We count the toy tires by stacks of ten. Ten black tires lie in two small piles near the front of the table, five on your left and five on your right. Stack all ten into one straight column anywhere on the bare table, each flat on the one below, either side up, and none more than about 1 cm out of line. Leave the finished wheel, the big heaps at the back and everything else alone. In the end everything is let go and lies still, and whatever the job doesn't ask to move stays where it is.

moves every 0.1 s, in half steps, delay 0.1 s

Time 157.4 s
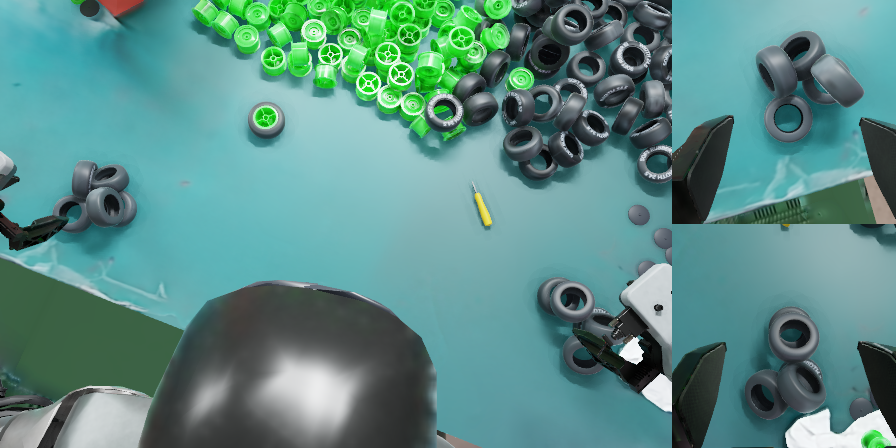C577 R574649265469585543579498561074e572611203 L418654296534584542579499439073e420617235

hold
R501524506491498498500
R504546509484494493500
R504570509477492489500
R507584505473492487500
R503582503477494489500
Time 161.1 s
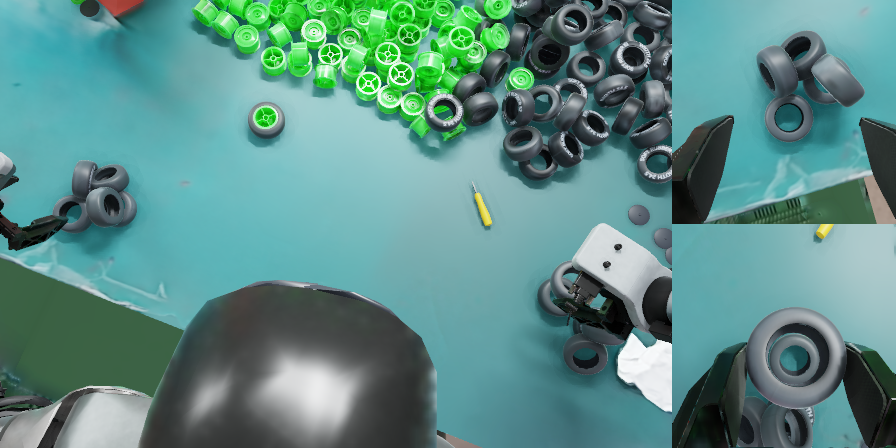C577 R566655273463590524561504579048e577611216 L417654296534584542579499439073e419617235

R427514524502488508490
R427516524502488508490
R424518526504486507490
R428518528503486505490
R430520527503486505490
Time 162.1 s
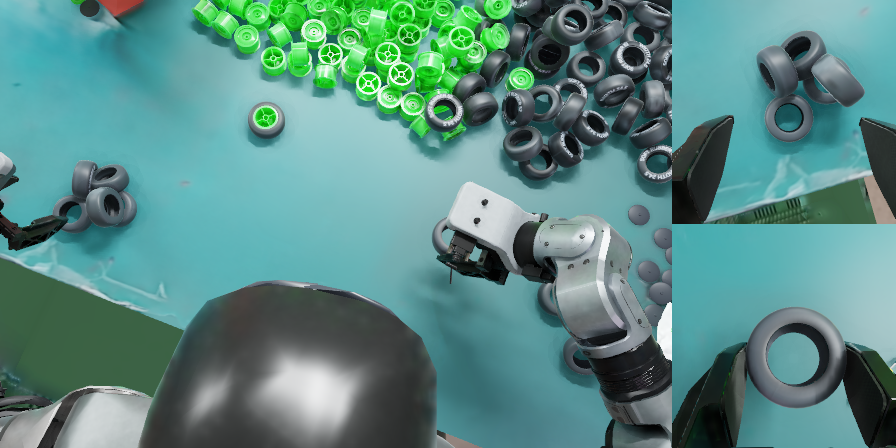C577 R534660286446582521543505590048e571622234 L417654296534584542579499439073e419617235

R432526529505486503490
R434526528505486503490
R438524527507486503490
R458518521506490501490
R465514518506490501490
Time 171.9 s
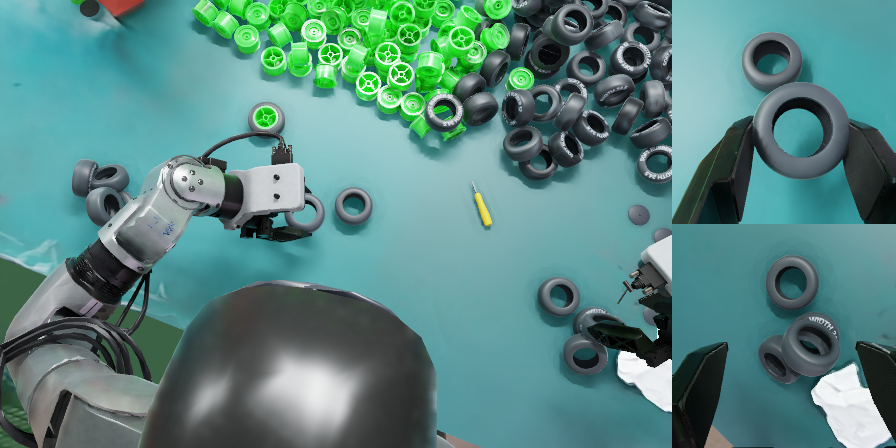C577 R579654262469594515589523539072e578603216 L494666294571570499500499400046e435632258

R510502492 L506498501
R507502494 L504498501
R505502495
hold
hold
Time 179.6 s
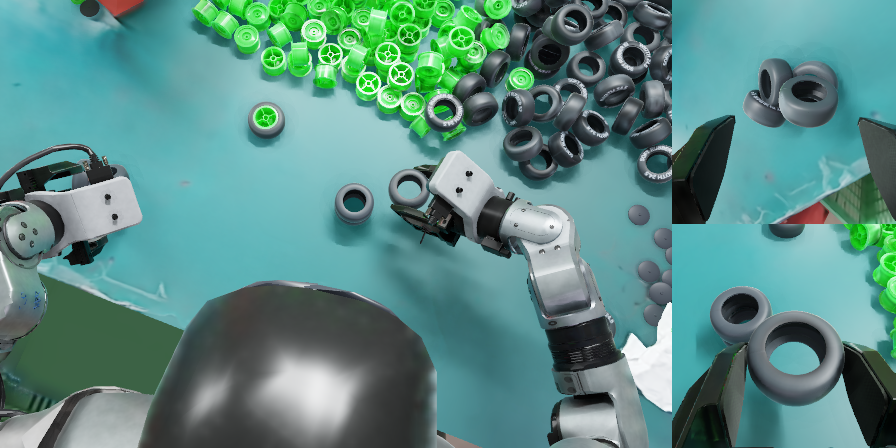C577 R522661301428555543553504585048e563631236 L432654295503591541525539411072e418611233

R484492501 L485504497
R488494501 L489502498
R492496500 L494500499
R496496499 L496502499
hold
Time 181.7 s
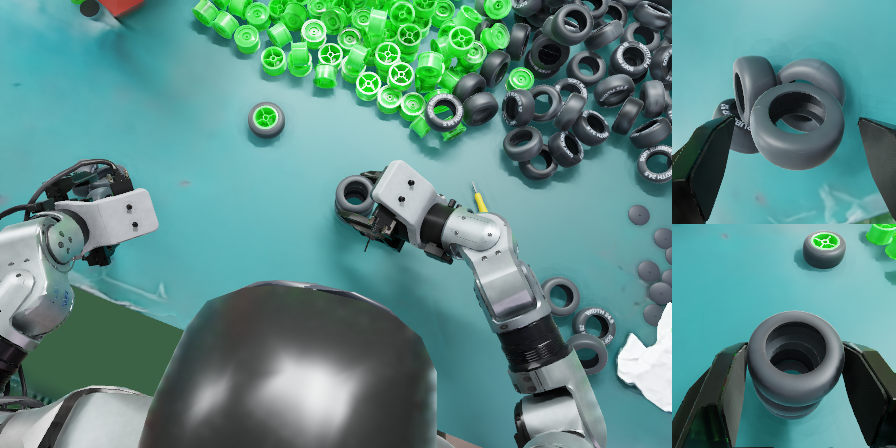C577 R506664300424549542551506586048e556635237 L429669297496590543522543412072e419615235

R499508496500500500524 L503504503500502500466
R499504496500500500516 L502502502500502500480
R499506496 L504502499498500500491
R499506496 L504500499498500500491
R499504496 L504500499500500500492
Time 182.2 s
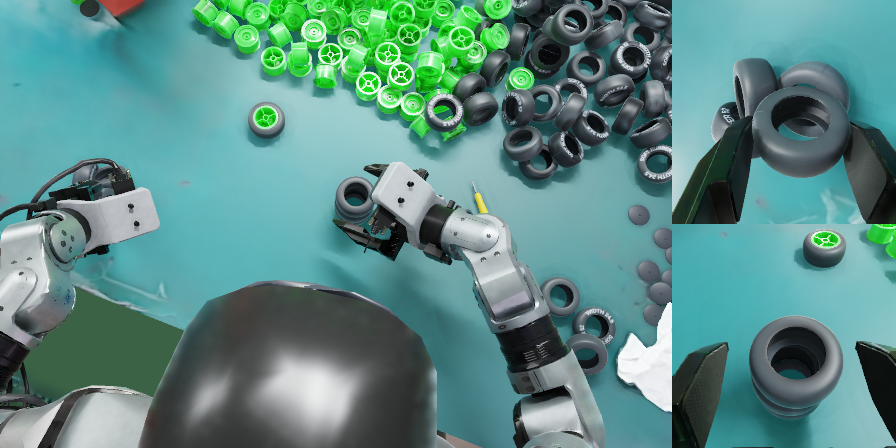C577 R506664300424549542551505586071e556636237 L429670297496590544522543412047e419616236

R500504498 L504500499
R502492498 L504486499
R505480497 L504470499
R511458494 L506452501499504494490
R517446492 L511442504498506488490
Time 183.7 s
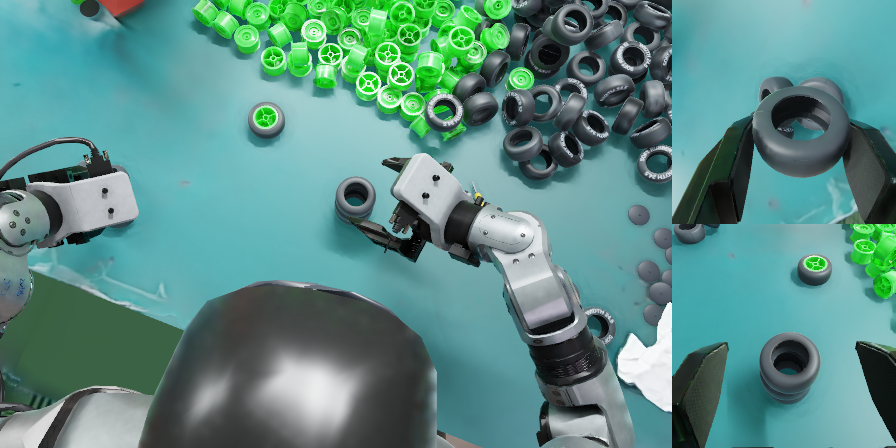C577 R511652298424550542551505586071e561632236 L433657297513591539521536409046e418612234

hold
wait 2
R522502487497504497500 L528498496499504486490
R544504474494506491500 L558496492497508474490
R562504462492508490500 L576496492497512466490
R567504459492508490500 L580496491497514466490
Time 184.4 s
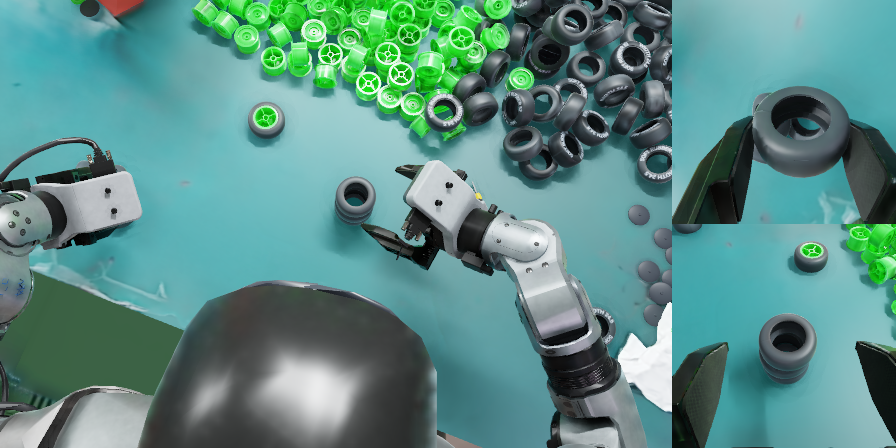C577 R516652295427553543553505584071e564631233 L438657297522590538523533409046e418613234

R562502464492508491500 L569500489495512468490
R560502467494508491500 L569498487495512468490
R564504464492508490500 L573498487495512468490
R564506464494508489500 L569498487494510471490
R564504466494508489500 L571498489494512471490
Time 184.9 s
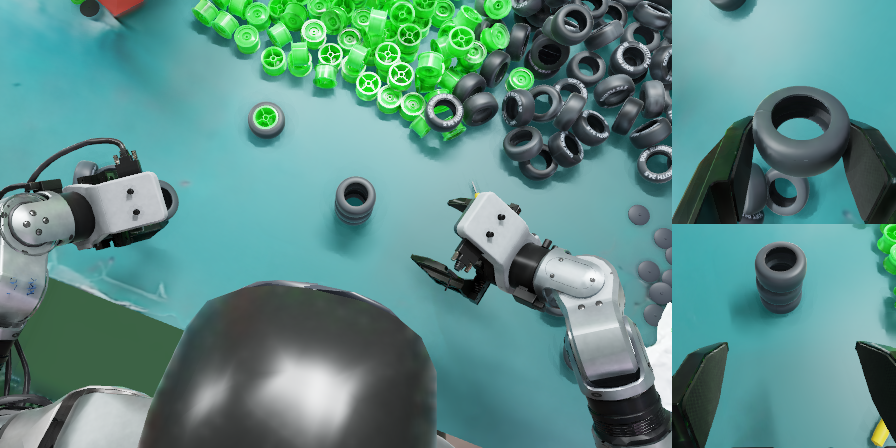C577 R531654286435562543559506581071e569626222 L452656296545582534524526406046e420618235

R568506463494510489500 L573500487495512468490
R564506466494510489500 L569500487495510468490
R567508467496508489500 L569500487495510468490
R570510465496508489500 L571498489495510468490
R573512466493510487500 L567498490496510470490
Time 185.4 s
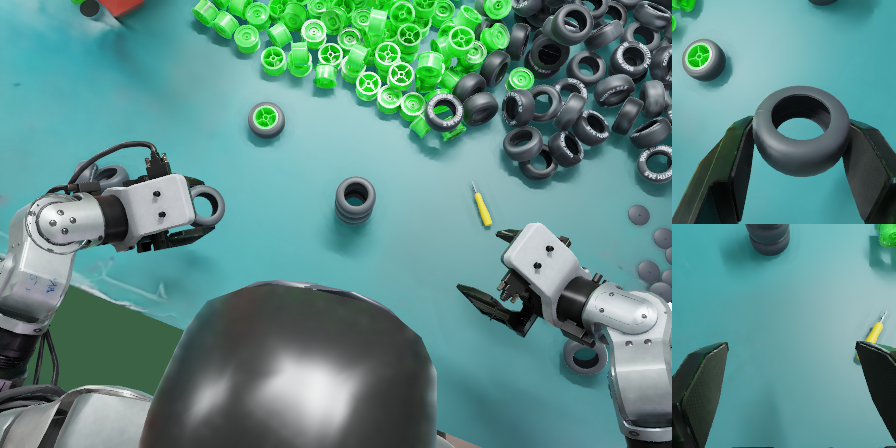C577 R544655277442569542564507577071e572620213 L466656294565571528522517404046e423623237

R575514466493510485500 L567498490496512470490
R578516465493510485500 L571498489495512468490
R576518463493510485500 L569498487495510468490
R576518463492510483500 L569496487495510468490
R574520462492510483500e493494477 L567496488498510470490
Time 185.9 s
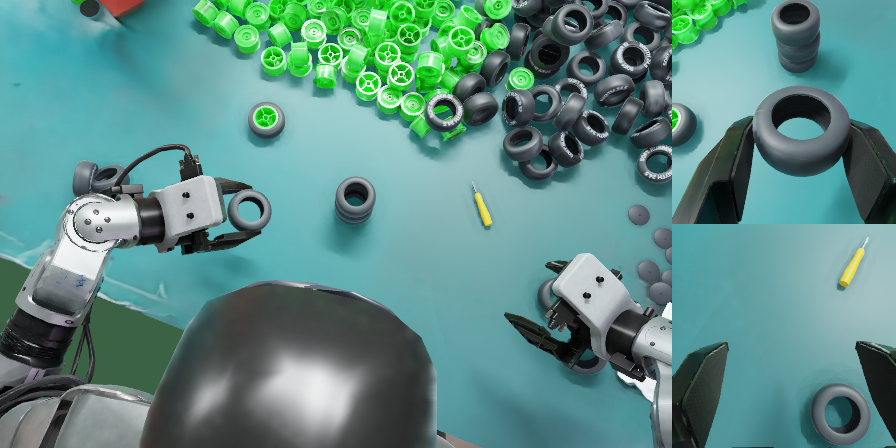C577 R558658269450576542569506572071e572615206 L480655292581555521519509402046e427630239

R570518465493510485500e492496481 L563496489498510472490
R553514472494508489500 L547496490498508480490
R546514474492506490500 L541496491499508484490
R540514475494506491500 L539494492499508484490
R540514475494506491500 L539494492501506484490
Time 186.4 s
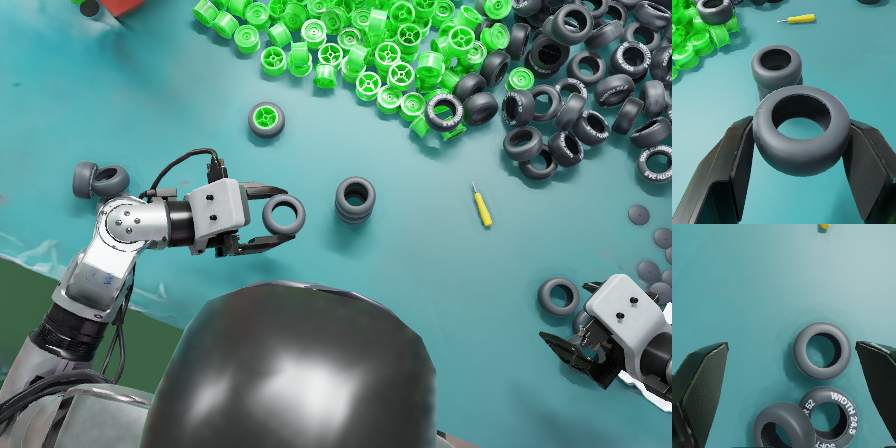C577 R568661264457581541572503569071e571614203 L490655291589542516516504401046e432635240

R534512478494506493500 L533494493499506486490
R530510479494506493500 L529494494499506488490
R528510480494504493500 L527494494499506488490
R527508482494504493500 L527494492501506487490
R526510480493504495500 L527492492502506489490
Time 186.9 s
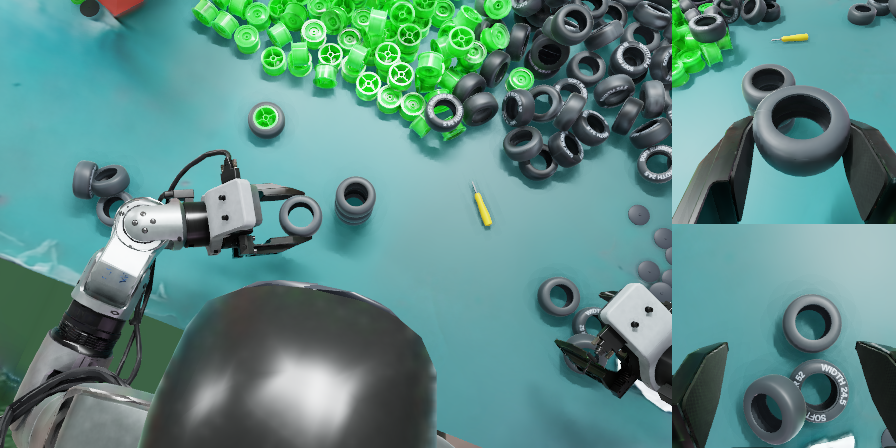C577 R573662262460582541574502568071e570614202 L494656291592536514514502401046e434637241

R526510480495504495500 L527492492502506489490
R521508483495504495500 L523492493500506492490
R516506486495504495500 L517494494501504494490
R512506487495504497500 L513494495
R512504489495504497500 L513492495
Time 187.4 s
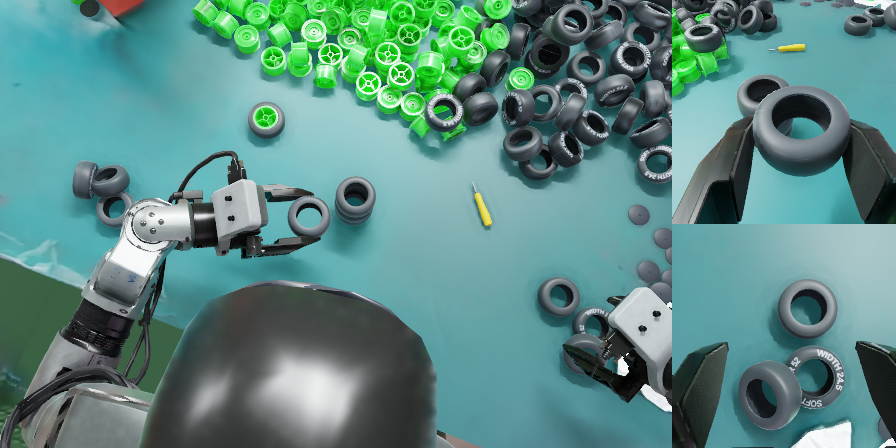C577 R575663261462583540574502567071e571613202 L497655291594532513514501401046e436638241

R510504490497502497500 L513492493
R510504488495502497500 L513492493
R509504492 L509492496
R507502494 L506494499
R503502497 L504496499
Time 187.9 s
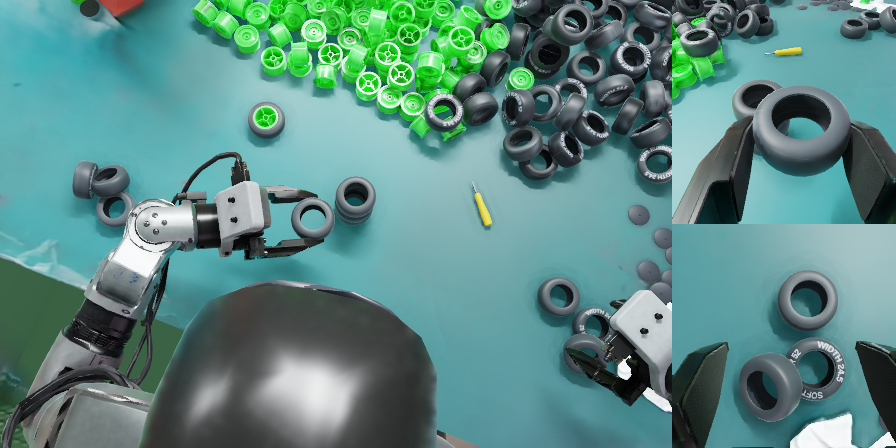C577 R576663260463584540575502566071e571613202 L498655290594531512512501401046e436638241

hold
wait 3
R496508511 L515500511
R491516524 L531500522
R487528535 L537506531
R486534538 L535514531497498507490
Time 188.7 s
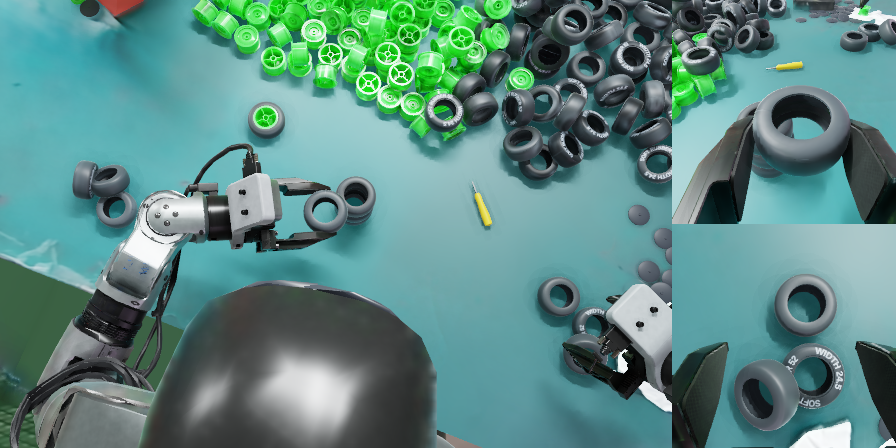C577 R575665262463584539574502567071e571614204 L502653292596527511511502401046e438639245

R486540532 L531516528497498507490
R485544524 L528516525497498505490
R489544515 L521520520
R490540510 L516524517
R491532506 L507528513
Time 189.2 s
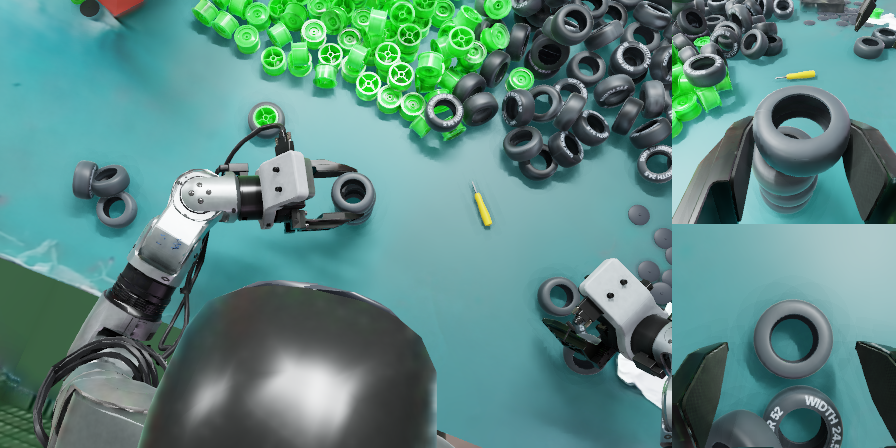C577 R573673269463585539575503566071e571619210 L509654297595528510511501401046e444641251

R491528506 L502526508
R493520506 L499522504
R493516508 L499516504
R495508505502500500467 L498512502501500504527
R495504505502500500467 L498508502501500504527
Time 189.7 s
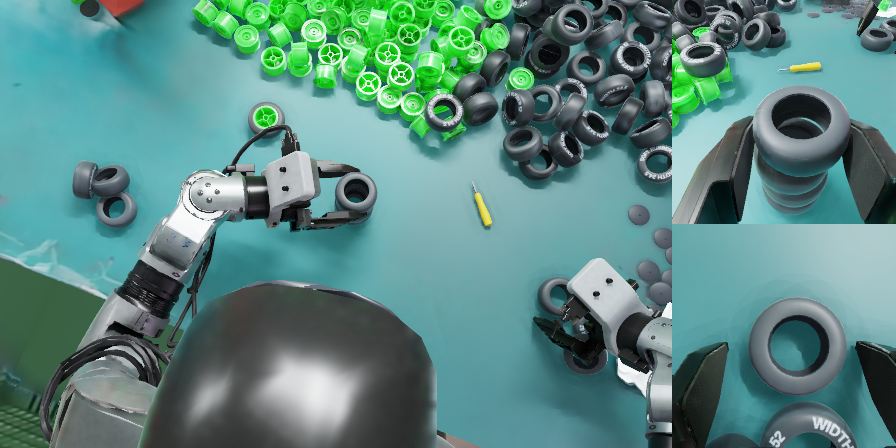C577 R572677269464585538575503566065e570622212 L510658298595529511511501401050e445641252

R494502501500500500480 L500504502501500504517
R494502501500498500491 L498504502
R494502501500498502491 L498504502
R494502501500498502492
R496502501
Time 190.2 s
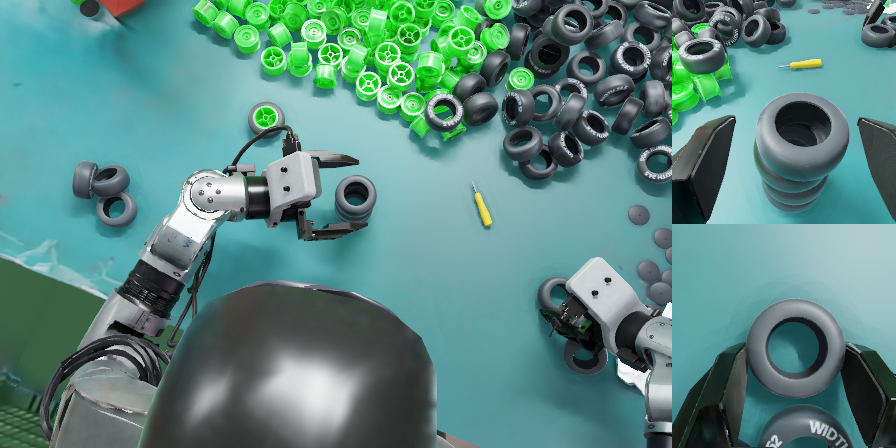C577 R572677270464585539575502566047e570622212 L510659298595530511511501401071e446641252

R496486501 L496490501
R496470501 L492478500
R493444504502494500490 L485458499
R490424510504486501490 L482444500
R484416514504476501490 L479436498
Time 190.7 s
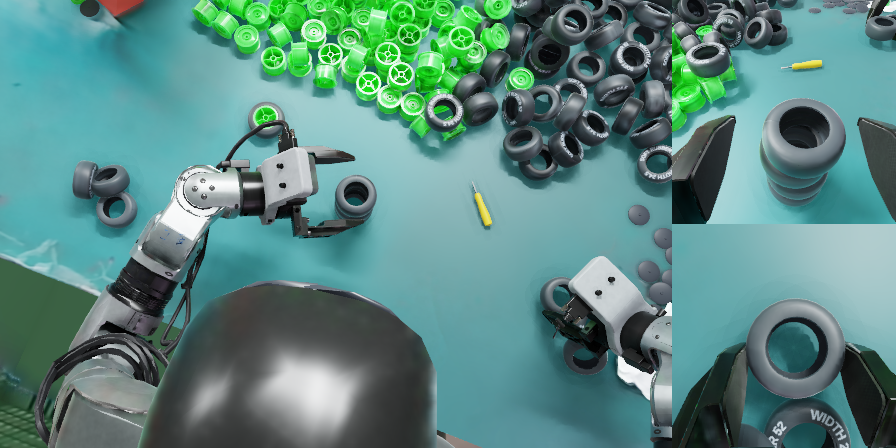C577 R572672269464586537573502568047e571619211 L508655299594532511511502401071e444640252

R481416514502470502490 L477432497
R486444509502478502490 L485454497
R491470508503490503490 L494474499
R497488507 L498490500
R499490506 L500494500
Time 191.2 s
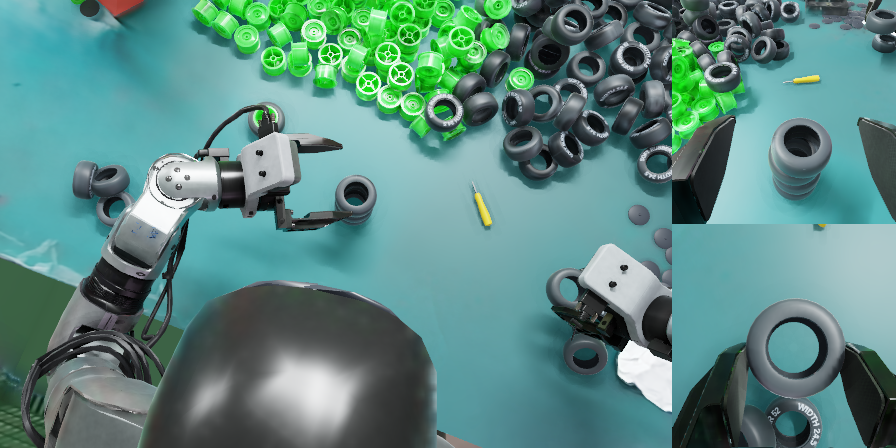C577 R569661270458585531563502578046e574614212 L505646299594532512512502401071e440638253

R501492506 L500494500
R501492506 L500494500
R501492504 L500494500
R501494504 L500496500
R500498502
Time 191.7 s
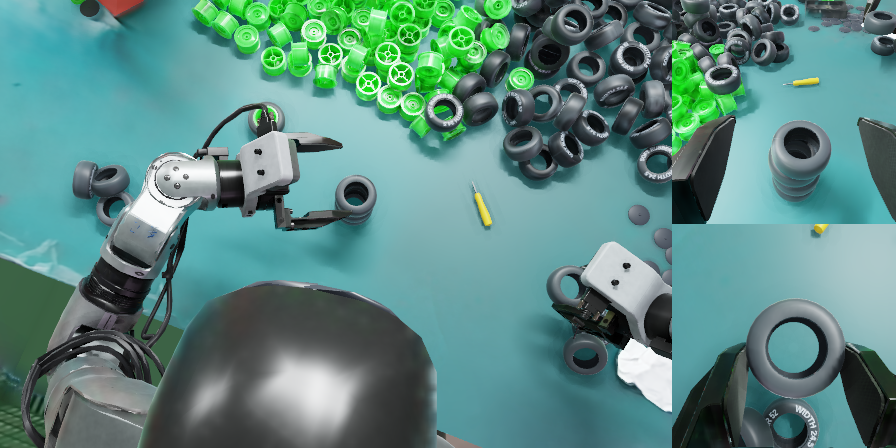C577 R569660271458585532563502578046e575614212 L505645299594531512512501401071e440638253

hold
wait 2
R491496504500498500490 L472504502501500514500
R479492508500494500490 L444508504502500528500
R464488512500492500490 L424510506504500538500
R456490513498490500490 L419510505502500540500
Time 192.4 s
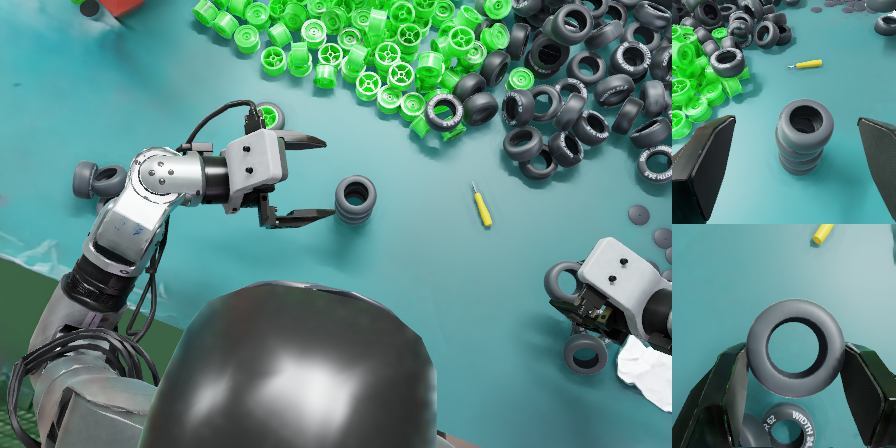C577 R567659272457585532561501579046e575614213 L499646299590541512511504401071e436635254

R467494509498492500490 L446508503500500529500
R463494510498492500490 L442510504500500529500
R453490512498490500490 L430514507501500535500
R461492510498492500490 L441510511504498530500
R461494508498492500490 L439514509502496530500
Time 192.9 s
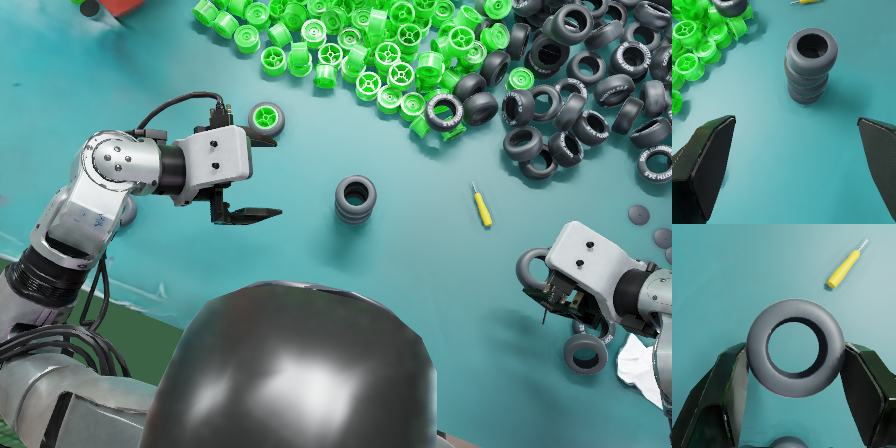C577 R558656276454584528555502584046e576614217 L485647300578562511507508401071e429626255

R453492512498490500490 L426516510504498536500
R461494510498492500490 L439512509502498530500
R461496508498492500490 L437512511504498530500
R455496512498490500490 L424516510504496536500
R461494510498492500490 L435514512505496532500
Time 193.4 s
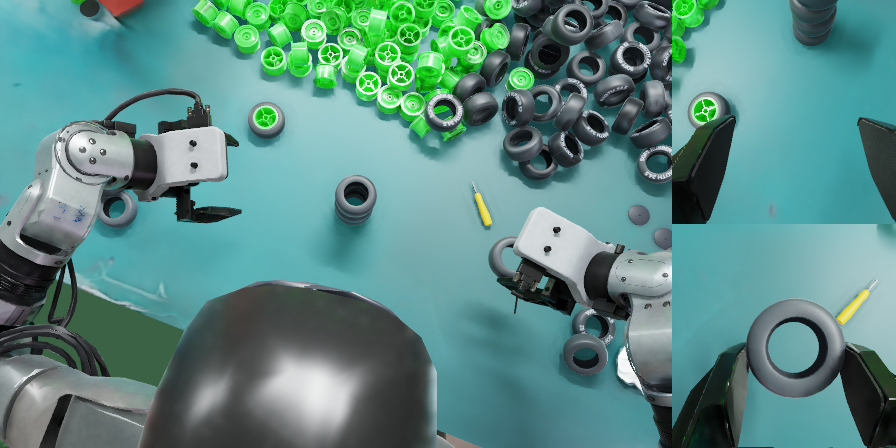C577 R550653279453584525549502587046e576614222 L473649300562577511505511401071e424620255

R459498509496492501490 L433514512505498532500
R452498512496490501490 L423518512504498538500
R459498511498492500490 L435516510503498532500
R460502506496492499490 L434518508503498532500
R453500512498490498490 L422520508502498538500
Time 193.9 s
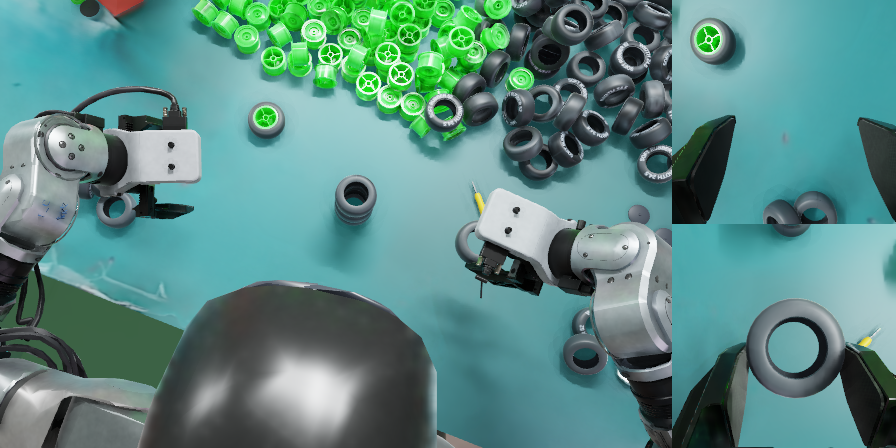C577 R541651282450584522543502590046e576615230 L461651302544589513501514401071e422614254

R462498512500492500490 L432516508503496532500
R463502510498492498490 L430518509503498534500
R457500517500492498490 L420524507502498538500e493468497
R464500516500492498490 L432518508503498532500e496472499
R470506511500494498490 L436518507504498530500
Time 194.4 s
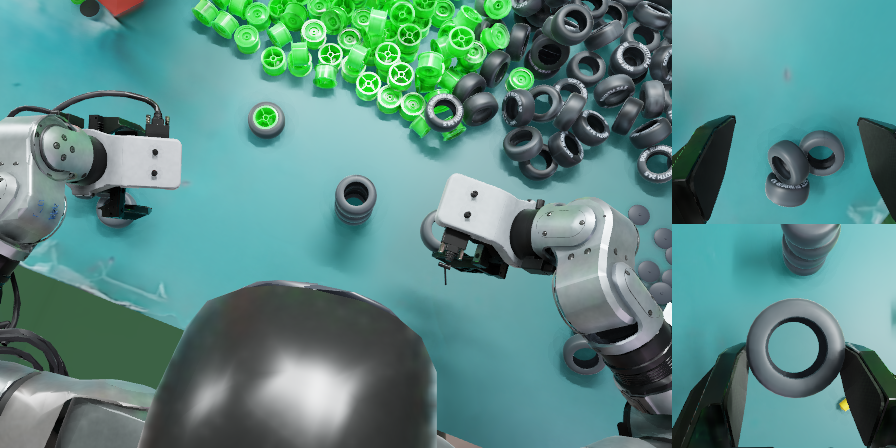C577 R531650285448584517535503594046e573616239 L447655303520597514496515401071e420608253

R468504515500494498490 L436520507505498532500
R463500518502492498490 L430518509505498534500
R480502512 L451512508503498524500
R488504509 L457506509504498520500
R488502509502498498490 L457506509504498520500
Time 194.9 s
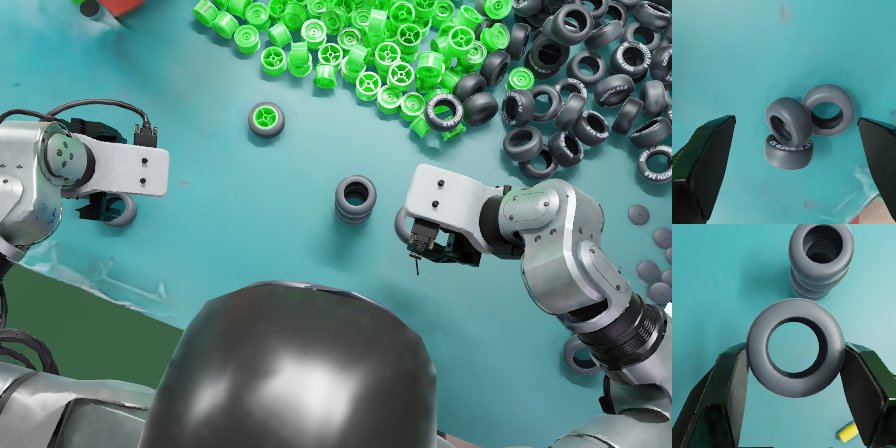C577 R524650287447584513531505595046e570617246 L437659303504599515493515401071e420606253

R484500512 L457506507504498520500
R488500511502496498490 L459506507504498520500
R488500511 L463502508504498518500
R490500508 L465502507503496516500
R488498509 L465502507503496516500
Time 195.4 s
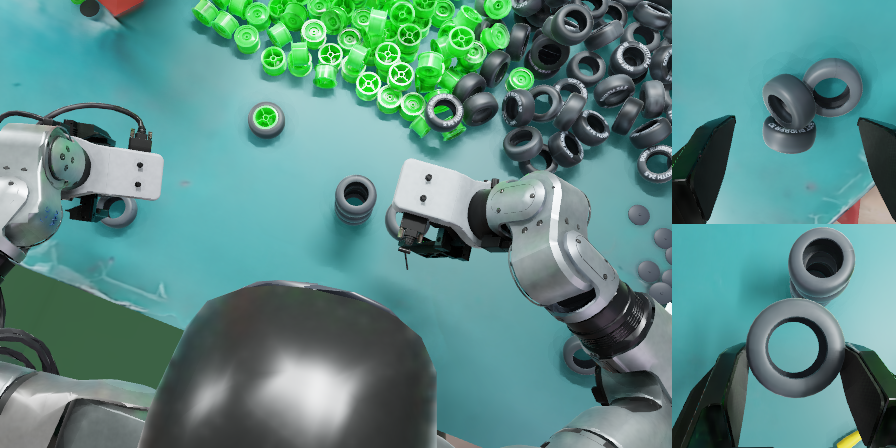C577 R522650288447584512529505596046e569617248 L433660303495599515491515402071e420606253

R490498510504498499490 L465502507503498516500
R492498510 L471500508505498513500
R496500509 L477498507504498509500
R497498507 L481496506503498505500
R497498507 L483496506503498505500
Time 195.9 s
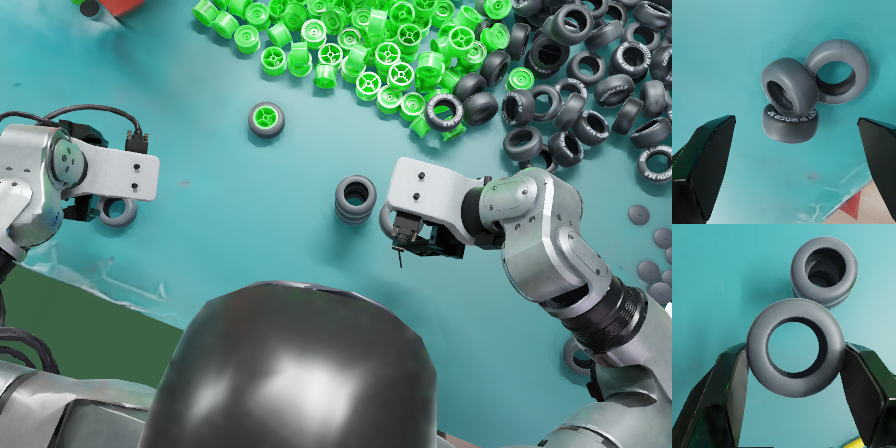C577 R520650289447584511528506596046e568618249 L430661304489598516490515402071e420606254

R497498507 L483496506503498505500
R497498507 L485496505503498505500
R499498504 L487498505
L491498504
L494498501
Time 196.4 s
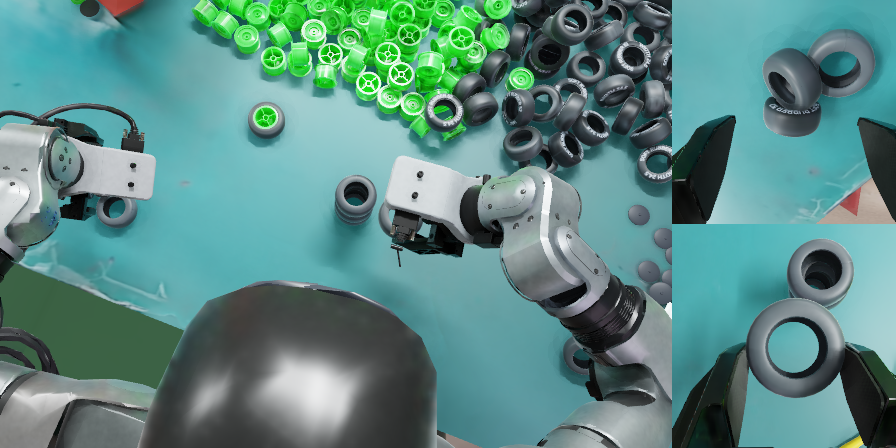C577 R520650289447584512528504596046e567618250 L428661304487598517491516402071e420605254

hold
hold
hold
hold
R484502512 L493508504499498513500
R470502525500500498490 L483514506498496527500
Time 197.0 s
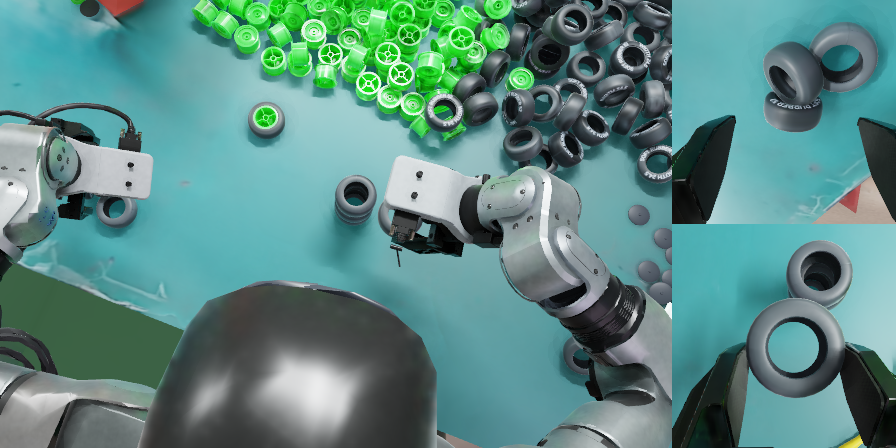C577 R519650290447584512527503596046e567618250 L427661305486597518491517402071e420606254

R463506530 L476524503494494538500
R467510529495502495490 L469530496492492540500
R471512527495504495490 L469530496493492542500
R475512526495504495490 L471530496493492542500
R484518520 L475532499495496532500
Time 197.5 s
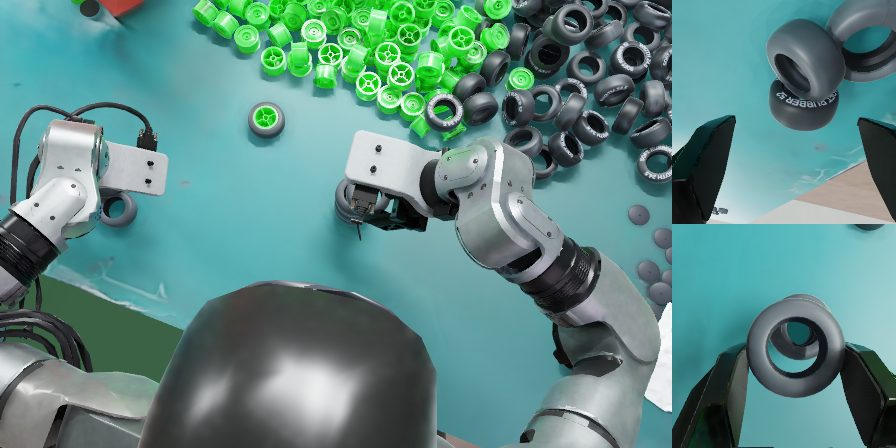C577 R511650296448585511526503596046e560617258 L424665307462591515490513401071e424612259

R489520517 L475538499496498519500
R494522509 L480536500498498509500
R497520505 L489532504e508506509
R500516502 L495524503e506500509
R500512500 L498522498
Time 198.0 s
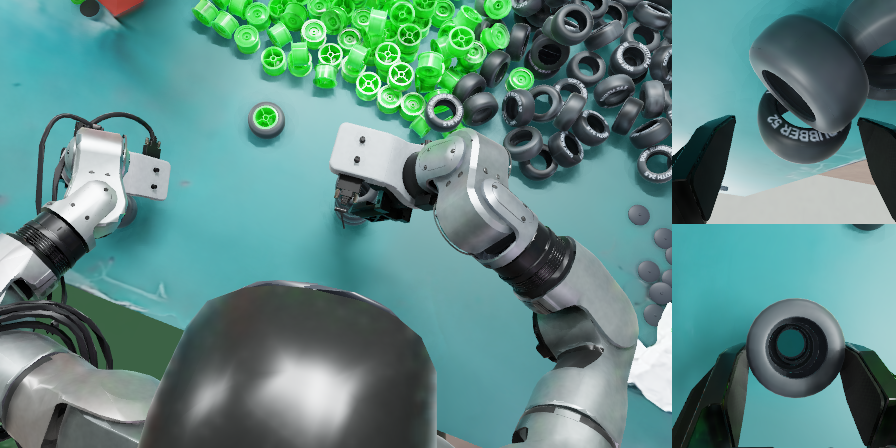C577 R508654298449586511528504596046e556618260 L420672308451586513491510401071e427617262

R500508500500500500527 L499514496498500500467
R500506500500500500527 L503508497498502498467
R500504500500500500517 L506504499498502498480
L506504499498502498490
L504504499498500498490
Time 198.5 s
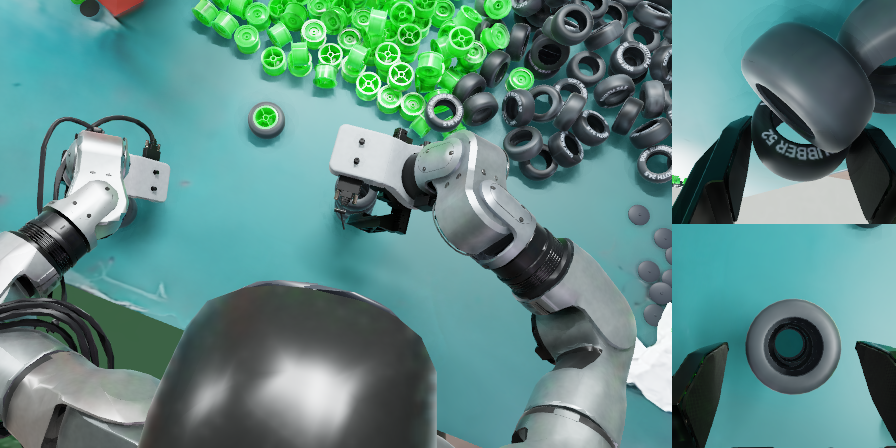C577 R508655299450586512528503596071e556619260 L419674307451586513491510401049e427617262

L506504499498500498490
L506502499
R503490497 L506488499
R509478496 L504472499
R513458495 L508452500501500494490
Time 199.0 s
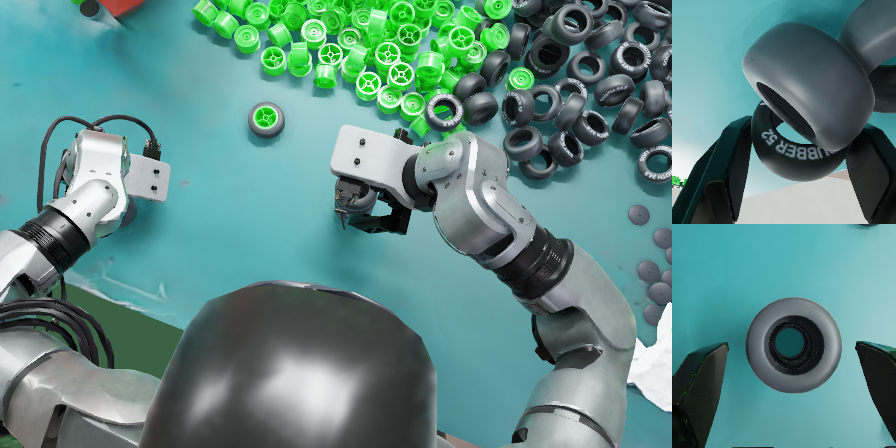C577 R509655299450586512528503596071e557618260 L419673307451586513490509401049e427616262

R516444497 L510440500501500487490
R517436492 L521436502500498473490
R519434492 L528438498499500465490
R510454492 L522462497499500474490
R503478495 L514482499499500486490
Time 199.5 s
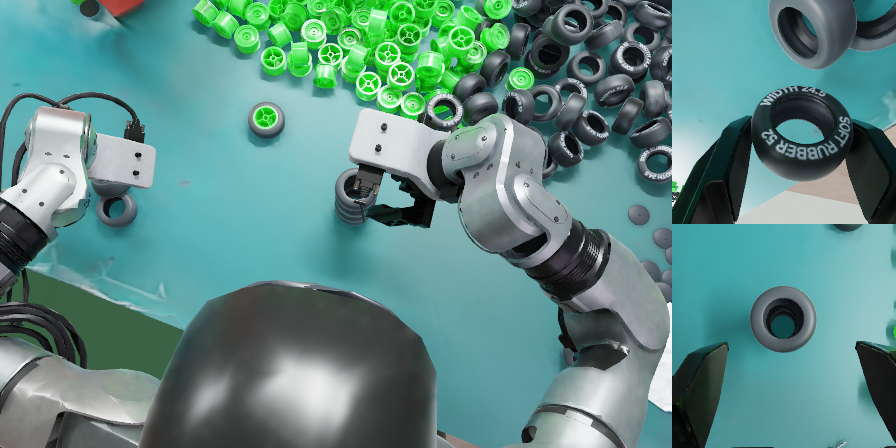C577 R513643298451586513529502596071e560613261 L421661307463592512493510401049e423608260

R497492497 L508496500
R498494498
R498494498
R498494498 L498496502
R500494500
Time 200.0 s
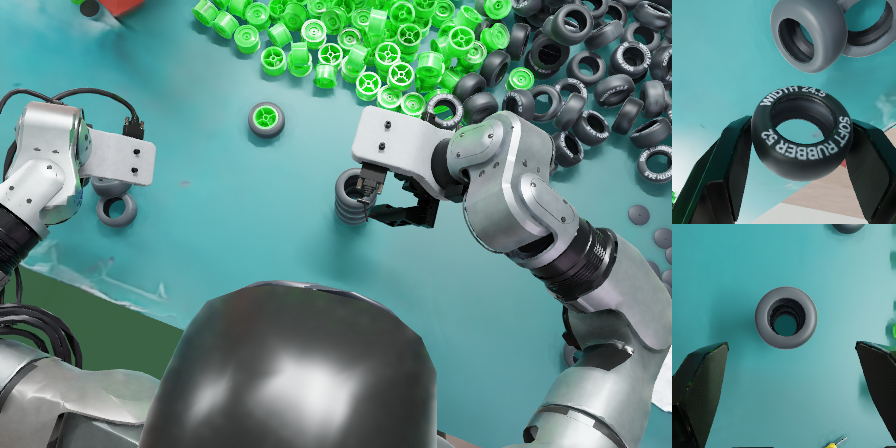C577 R514642298450586512529503596071e560612261 L423660307467594512493510401049e423607260

hold
hold
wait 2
R514502491500504500500 L523492495499500486490
R529504482500506502500 L549484492498500470490
R548506467500512502500 L568480485498502460490
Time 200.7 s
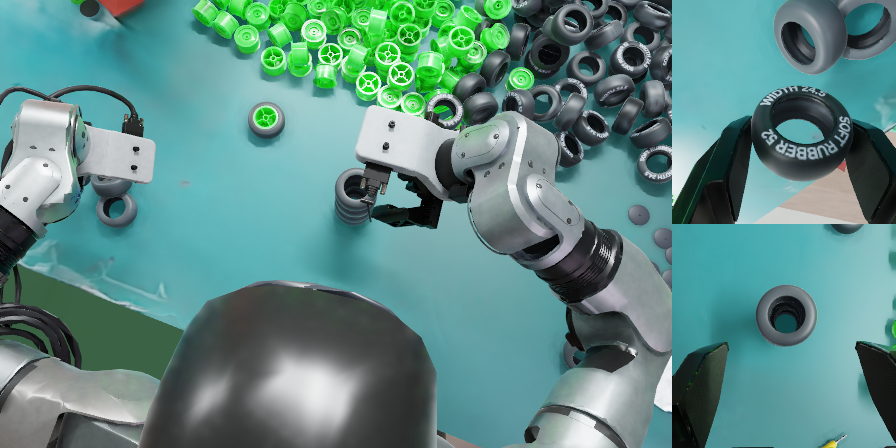C577 R514641298450586512529503596071e561611261 L423659307469594512494510401049e422606260

R557504461503514503500 L579478485497502456490
R563504458505514503500 L579478487496502454490
R563502460507514505500 L577478488496502454490
R540498475507508503500 L551484491498502470490e497484497
R540498475507508503500 L554484493498502470490e498484498
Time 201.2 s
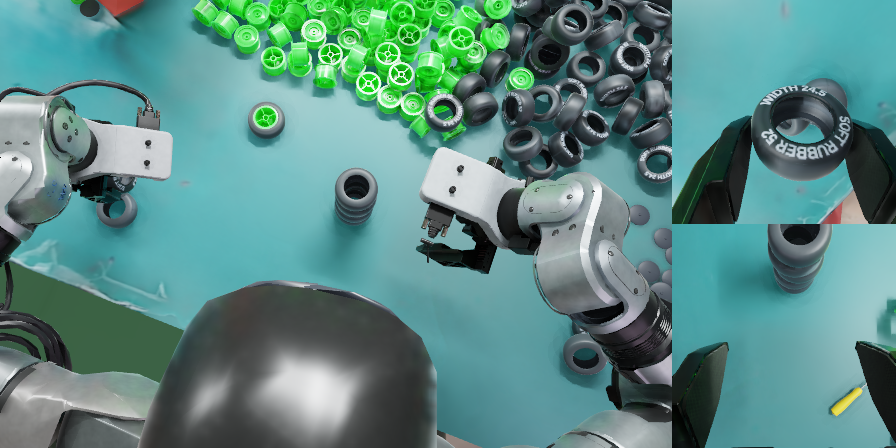C577 R528644289450585518540504592071e571615247 L438655304500600507497507400049e421604258

R550502467505512503500 L561484489497502466490
R543504472503510503500 L550492487496502470490
R542500477507508503500 L553486491498502470490
R551504469505510503500e515488425 L561484491499502465490
R543506472502510502500e511486436 L551488491498500472490
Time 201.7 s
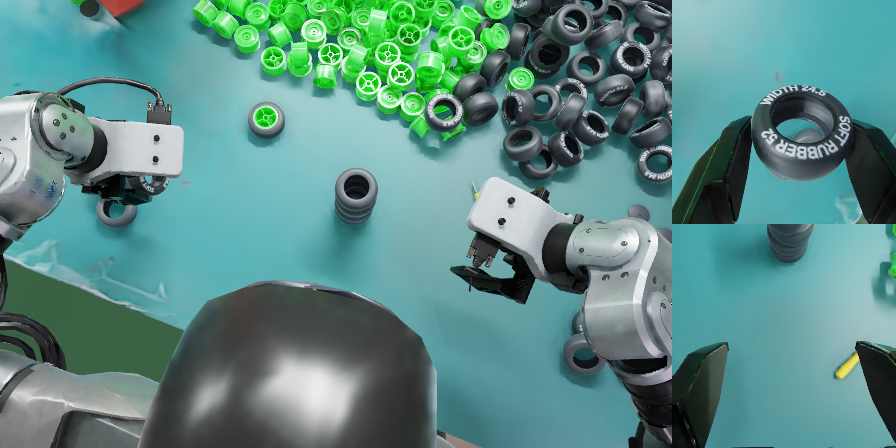C577 R539645281450583524548503588071e575616232 L450651302525597505498506400049e421602257

R542500479507510503500 L553486491498500470490
R553508472505512503500 L561484489498500464490
R548508474502510502500 L549488492498500470490
R548504477506510501500 L554486493500502469490
R557510470506514501500 L563484491498502464490
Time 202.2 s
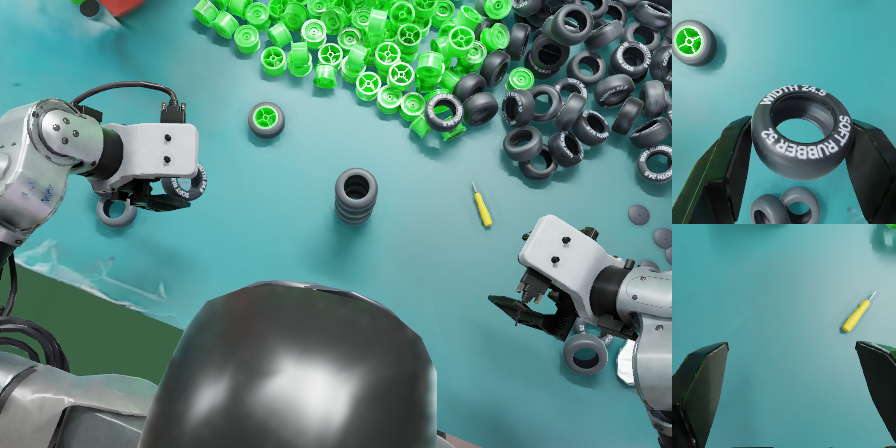C577 R548647275450582529555503584071e576614218 L461649299545589503499504400049e421605256

R549512473504512499500 L551488491498502472490
R554510476503510497500 L553488491498502470490
R560516467502512500500e488486455 L561488489497500466490
R551518469500512500500e492482461 L551490489498500470490
R549516471502512502500 L550490487498500470490
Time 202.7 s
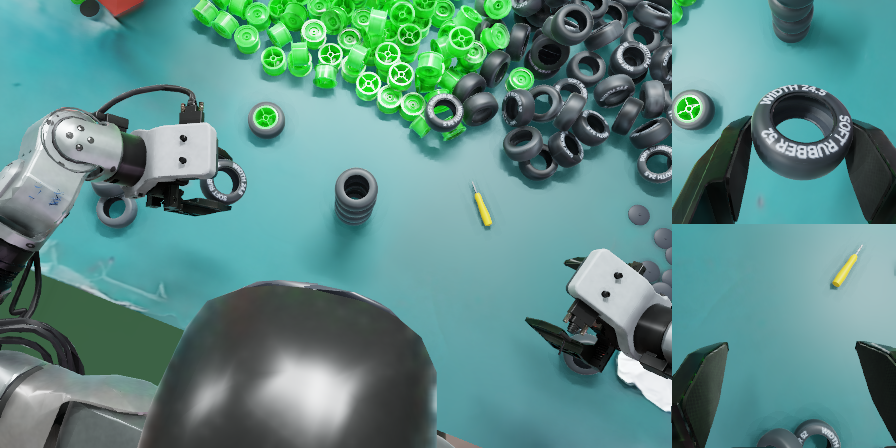C577 R561650268452580536563502578071e573614207 L474647298566575501499502400049e422611256

R553518468502514502500 L561490487499502465490
R544518468500512502500 L551490489498502472490
R544518468500510500500 L545492490499502474490
R544520466498510500500e496486482 L545494488497502474490
R545522464498510500500e498482482 L548496486496502472490
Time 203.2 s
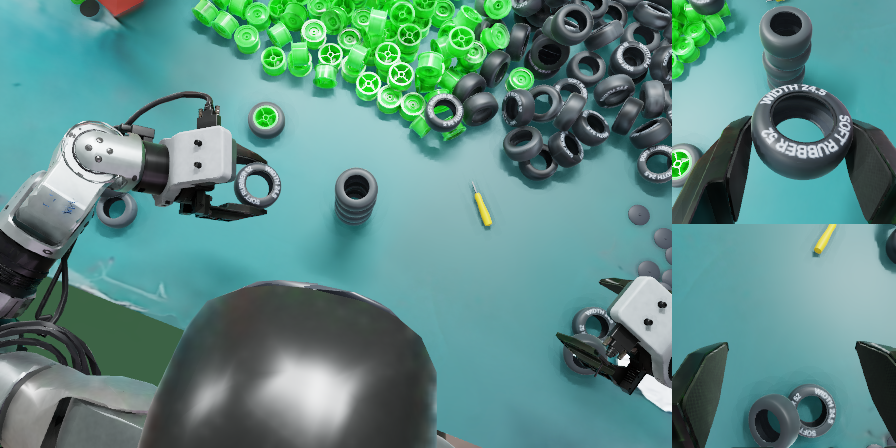C577 R570653264454578543569500573071e570614202 L484645296581559500499501400049e424617256

R531514473498508500500 L532500489496500482490
R522512479498506502500 L529500490497500484490
R520512479498506502500 L529498490497500484490
R520512477498506502500 L529498490497502484490
R516512478497506503500e503484493 L525500491497502486490
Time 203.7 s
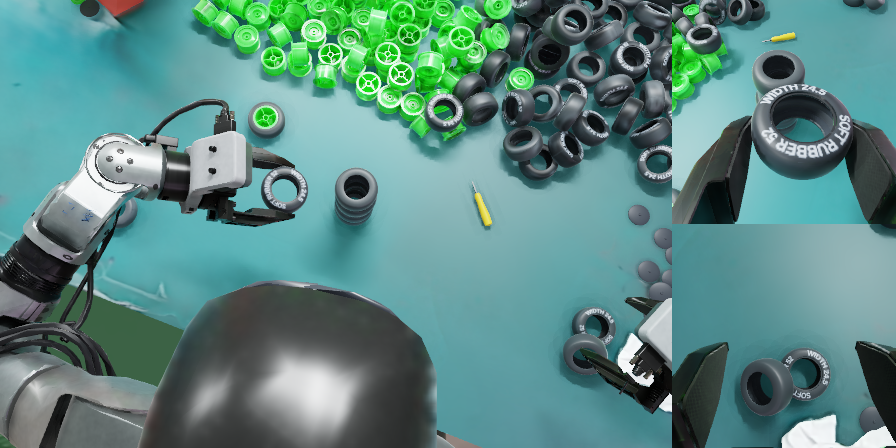C577 R577655260457578546572500569071e570612200 L491644295588547499499500400049e426623256

R516510480496506501500e505480495 L523500491498502488490
R512512481497506503500 L521500492498500488490
R512512481498506502500 L521500492498500488490
R510510481497504503500 L519500492498500490490
R507508484 L513502493497502495490
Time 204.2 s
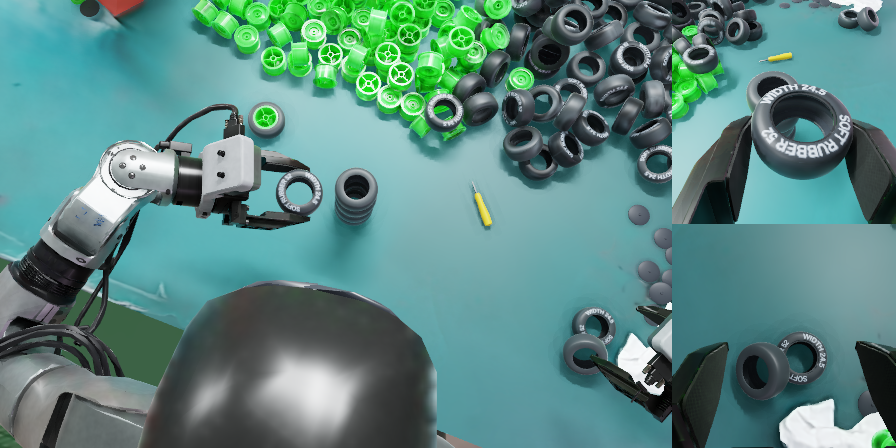C577 R580656258458577547574499567071e571611200 L495643294592539499499499400049e428626255

R503508485 L507502494
R499506488 L507502494
R498506488 L507500494
R498506488 L507500494
R498506488 L505500495
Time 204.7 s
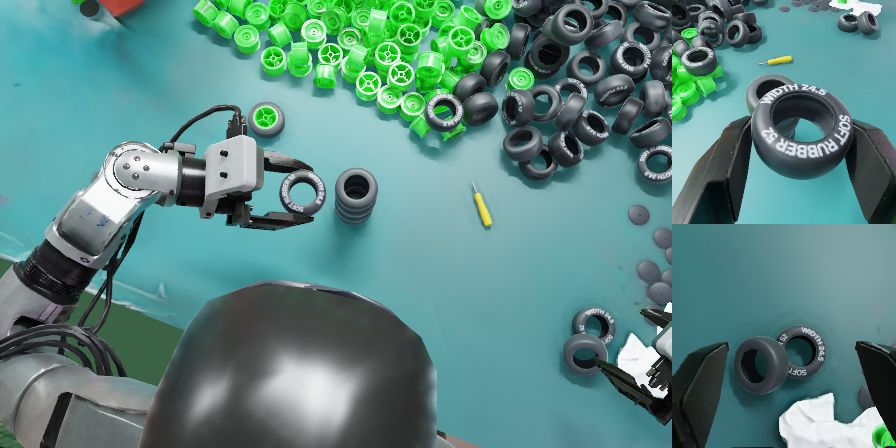C577 R581657257458577548575500567071e570611200 L496644294592538499499498400049e428626255

R498504492 L505500495
R499502494 L503498497
L503498497
hold
hold
